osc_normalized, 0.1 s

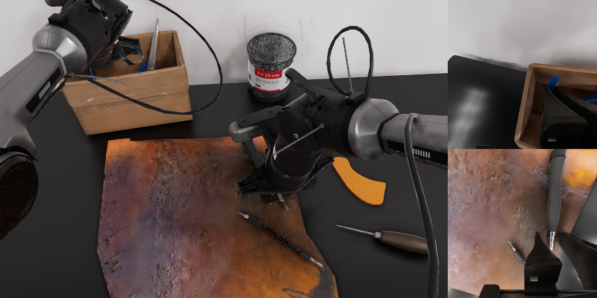R 383 -56 17, 19 7 -98, 35 -94 0, 34. L 590 244 121, 54 34 -77, 31 -93 -20, 11. Camera 40 30 575, 61 -1 -79, -4 -100 -2

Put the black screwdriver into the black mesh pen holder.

[0.000, 0.002, 0.000, 0.000, 0.000, 0.000, 0.31, 0.003, 0.004, -0.028, -0.002, 0.013, 0.000, 1.00]
